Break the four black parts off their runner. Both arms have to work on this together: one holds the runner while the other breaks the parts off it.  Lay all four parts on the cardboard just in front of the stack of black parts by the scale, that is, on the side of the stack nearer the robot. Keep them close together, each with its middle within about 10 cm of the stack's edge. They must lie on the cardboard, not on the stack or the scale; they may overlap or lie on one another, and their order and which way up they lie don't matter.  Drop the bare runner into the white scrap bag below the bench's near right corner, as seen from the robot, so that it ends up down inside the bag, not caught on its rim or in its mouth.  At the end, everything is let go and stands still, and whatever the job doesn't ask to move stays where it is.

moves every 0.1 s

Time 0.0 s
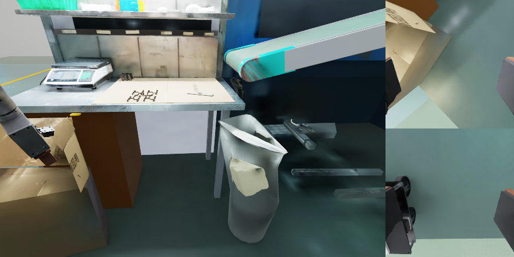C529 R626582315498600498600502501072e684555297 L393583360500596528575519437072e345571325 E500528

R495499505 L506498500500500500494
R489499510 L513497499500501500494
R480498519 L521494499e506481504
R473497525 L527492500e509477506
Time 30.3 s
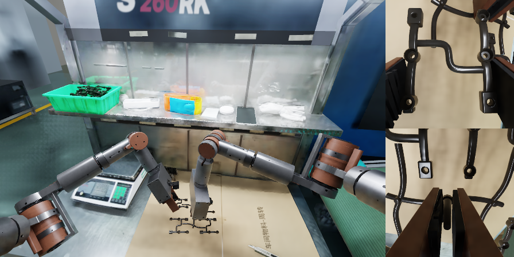C529 R504651362487599501509503400006e587586337 L486648369549585479510470405055e401603328 E500528

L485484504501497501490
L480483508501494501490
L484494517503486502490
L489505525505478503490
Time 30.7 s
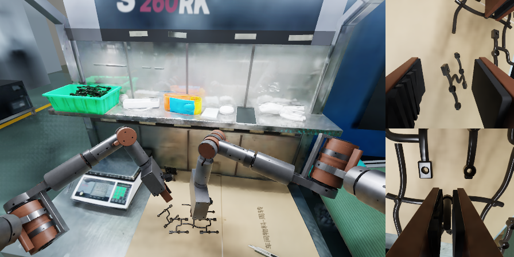C529 R504651362487599501509503400006e587586337 L480643374550586490527474407027e394603328 E500528

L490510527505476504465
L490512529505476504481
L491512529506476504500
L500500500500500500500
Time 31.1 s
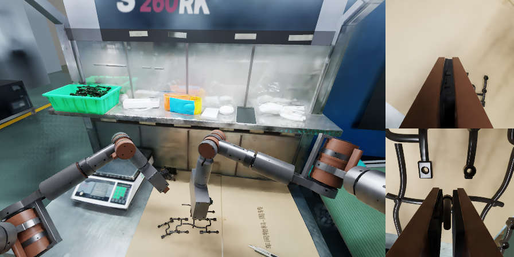C529 R504651362487599501509503400006e587586337 L476648384545589509554481418000e391608326 E500528

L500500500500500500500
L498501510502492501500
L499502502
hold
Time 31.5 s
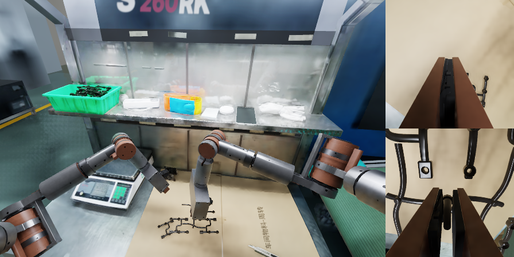C529 R504651362487599501509503400006e588586337 L476648386545589512558482420000e391607326 E500528

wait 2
R508500498 L500499500500500500540
R516500497 L500500500500500500540
R532500495 L500500500500500500540
R542500491 L500499500500500500529
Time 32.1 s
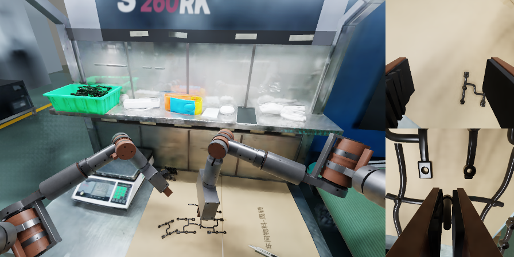C529 R513650360486599502510503401006e597587339 L476648386544589512558482420058e391608326 E500528

R547501491 L500503495500501501517
R547501491 L500507491500502503500
R536501494e534510496 L500513483501504506500
R525500496e522510496 L500517477502505508500
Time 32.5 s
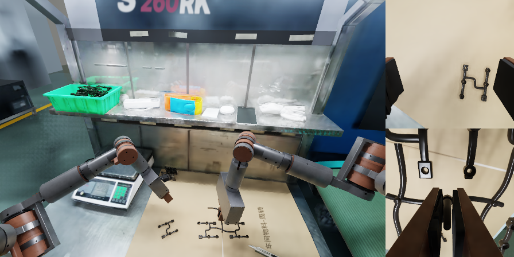C529 R530651357487599502510503400006e613589339 L476651381539591511555487418068e391609325 E500528

R511500497 L500522469502507511500
R504500500 L500525465502508513500
L500524468502508511500
L500520472501507509500
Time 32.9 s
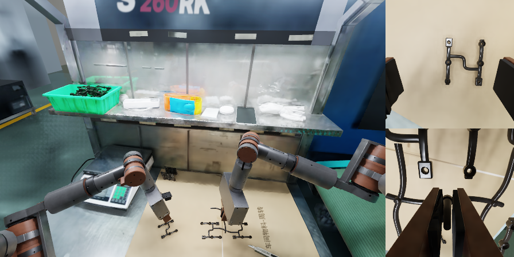C529 R532651357487599502509503400006e616590339 L475661368524597510547497412068e394612323 E500528

L500514480501504507500
Re497508498 L501510487501503505500e513514490
Re497508498 L501505494e510513491
L502501497
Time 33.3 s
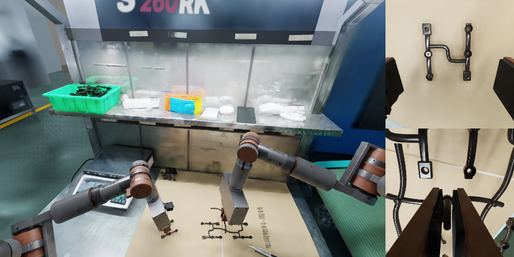C529 R532651357487599502509503400006e615592338 L476665362518598509544500410068e397616321 E500528

hold
hold
hold
L502507501
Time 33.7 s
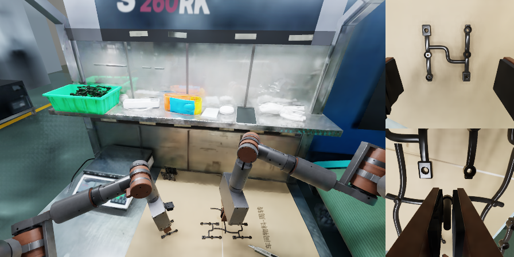C529 R532651357487599502509503400006e615592338 L476665363519598510544500410068e398617321 E500528

L503514502
L504519502500499500500
L505521502e509515489
L504519501e510515488
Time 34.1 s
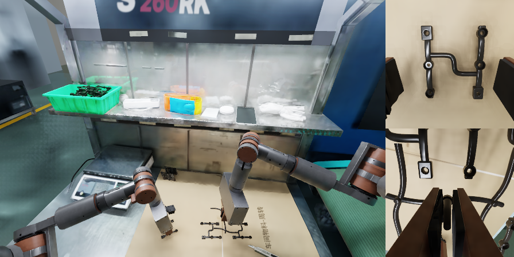C529 R532651357487599502509503400006e615592338 L477673364518598510545501411068e399620318 E500528

L504517499
L502509500
L500502500
hold
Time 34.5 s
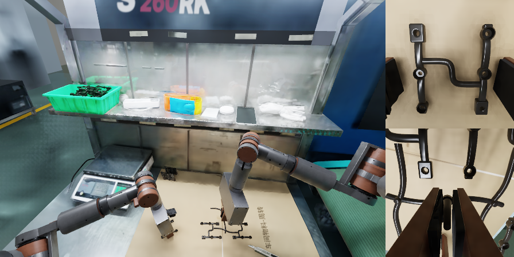C529 R532651357487599502509503400006e615592338 L478677364518598510545501411068e401622317 E500528

hold
L500501499
L500502499
L500502500
hold
L499501500e504505495
L500502500e505506494
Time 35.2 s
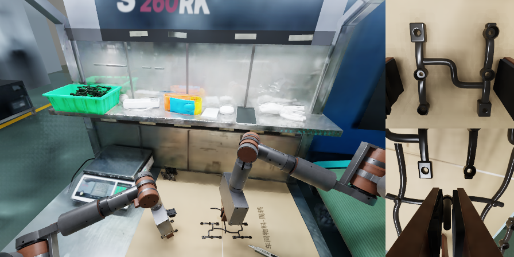C529 R532651357487599502509503400006e615592338 L478677364518598510544501410068e401623316 E500528

L501502499
L500500500
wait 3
L500499500
hold
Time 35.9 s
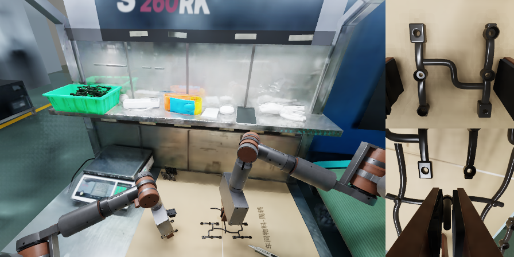C529 R532651357487599502509503400006e615592338 L478677364518598510544501410068e402624315 E500528

L500499500500500500460
L500499500500500500460
L500499500500500500460
L500499500500500500460
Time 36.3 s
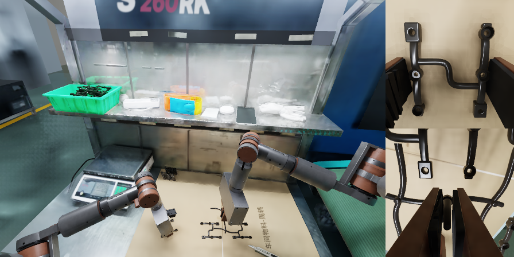C529 R532651357487599502509503400006e615592338 L478677364518598510545501410055e402624315 E500528

L500500500500500500460
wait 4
L500491500
L501483500
L500476506501497499490
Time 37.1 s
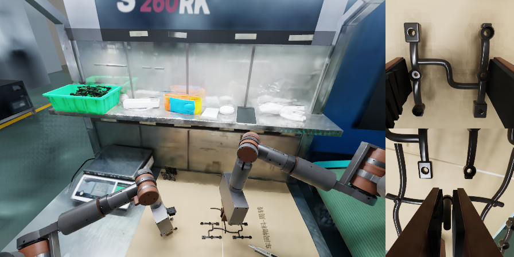C529 R532651357487599502509503400006e615592338 L478673365518598510545501411055e402623316 E500528

L498472512502494499490
L495478527503487498490
L494486540505479496490
L492490546505476496490
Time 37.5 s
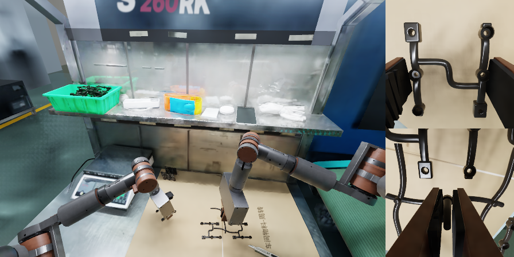C529 R532651357487599502509503400006e615592338 L475665377518596520565503424055e403619319 E500528

L491490549505475496490
L491489550506474495490
L491489549506474495490
L491490549506475496490
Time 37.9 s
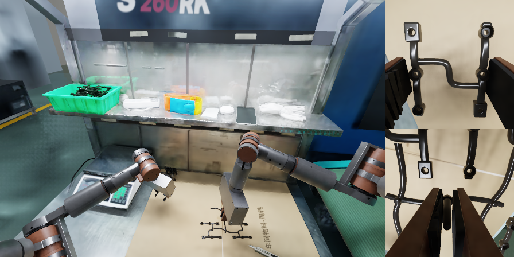C529 R532651357487599502509503400006e615592338 L470661398514593535589504456055e407615321 E500528

L491489549506475496490
L493494542505477496490
L494499534504479496490
L497515522502489498490e507488505
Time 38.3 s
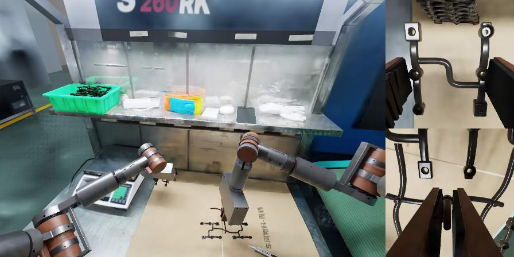C529 R532651357487599502509503400006e615592338 L467660415506589545599500486055e413609323 E500528

L499528514e503492504
L498528508
L499525503
L500519501
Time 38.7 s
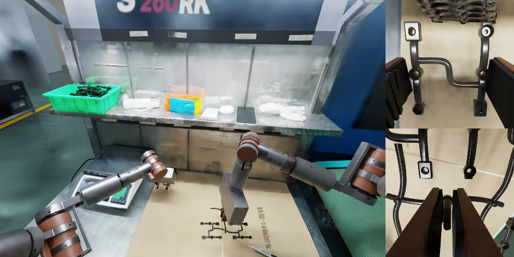C529 R532651357487599502509503400006e615592338 L466671418506589545599500487055e415608324 E500528

L500515500
L500507500
hold
hold
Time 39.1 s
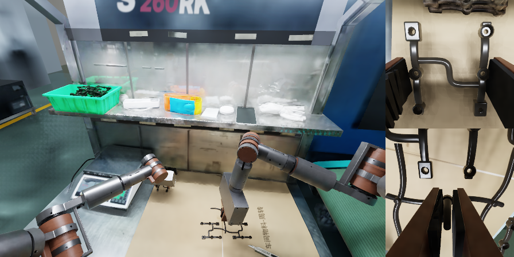C529 R532651357487599502509503400006e615592338 L466674418506589545599500487055e415609323 E500528

hold
R492500502 L500499500501500500514
R484500504 L500499500501500500512
R469500506 L499493496500500500508
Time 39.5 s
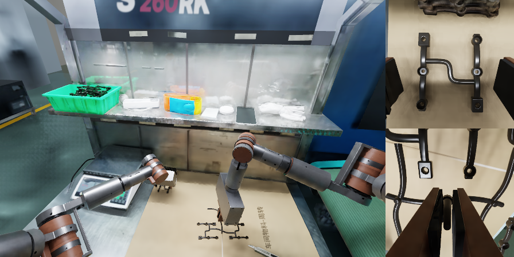C529 R527652358487599501509502400006e610592338 L467673418506589546599500486068e415609323 E500528

R458499509 L499485493
R453499509 L499473487
R454499508e449498495 L496465482
R465499505e460499494 L498460474501502500500e478502504
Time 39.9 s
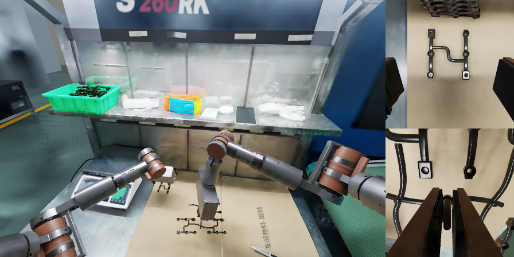C529 R509651361487599502510503401006e592591337 L467661411506589545599500486067e410612323 E500528

R475499503 L500459468501503500500e478502503
R488499502 L502468467501513501500
R496499500 L505478466501523500500
L505486464501526501500
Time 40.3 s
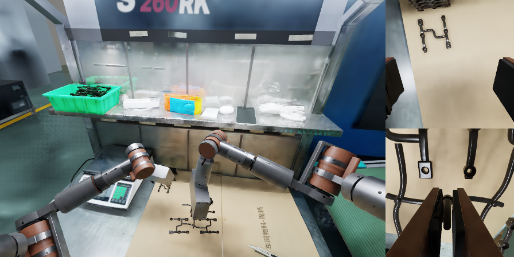C529 R504651361487599501510503401006e586591336 L469649396516589544593501463067e399613323 E500528

L506489462501526501500
L507490460501526500500
L507489460501526500500
L507489460501526501500
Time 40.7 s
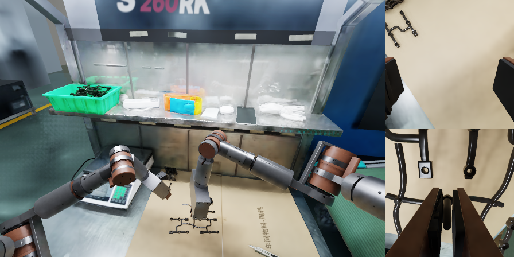C529 R504651361487599501510502401006e586591336 L473644380531588535571503430067e390615322 E500528

L508489460501526501500
L508489460501525501500
L507489460501525500500
L507489460501526500500
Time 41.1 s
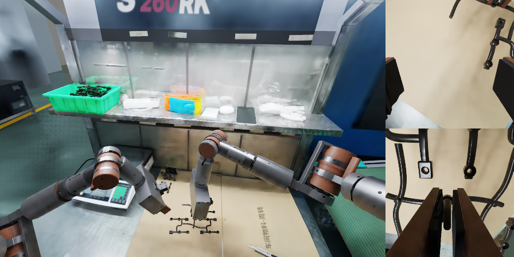C529 R504651361487599501510502401006e586591336 L478640362541588521539504408067e385614322 E500528

Re498505498 L507489460501526501500
Re498506498 L508493466501522501500
L508497472501518500500
L508506485501510500500
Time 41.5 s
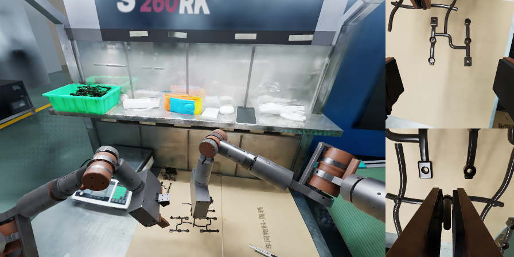C529 R505651362487599502509503400006e586592335 L481638350545589510510506401067e385612323 E500528

L508514496e510513493
L505509499e508511493
L502503498
hold
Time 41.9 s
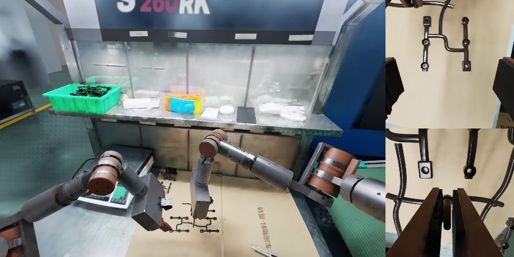C529 R505651362487599502509503400006e586592335 L483641349545589509508506401067e387615321 E500528

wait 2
L502505500
L504510501499500499500
L507515502
L508519503
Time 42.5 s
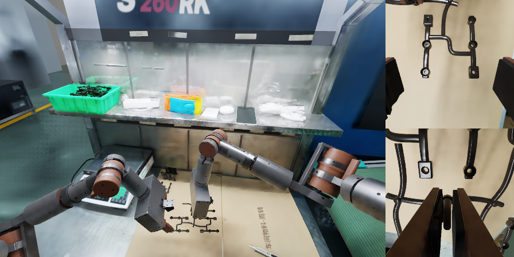C529 R505651362487599502509503400006e586592335 L485646351546589509509505401067e388617320 E500528

L508518502e508515490
L508516500e509515489
L508512499
L505510500
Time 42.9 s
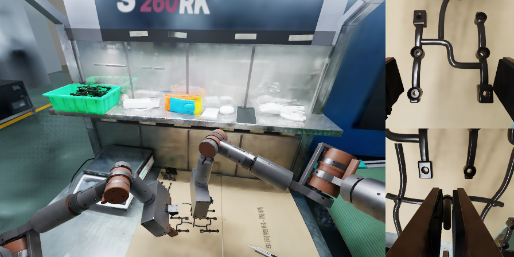C529 R505651362487599502509503400006e586592335 L488652351546589509509505401067e391621317 E500528

L502505500500499499460
L501501499500500499460
L500500499500500500460
L500500500500500500460
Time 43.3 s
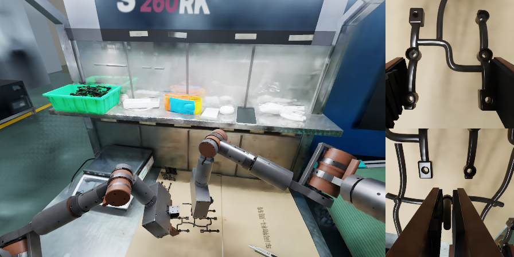C529 R505651362487599502509503400006e586592335 L489653351546588509509505401055e391622317 E500528

L500500500500500500460
L500498500505501500490
L500497500510501500490
L501496499514501501490e502513489
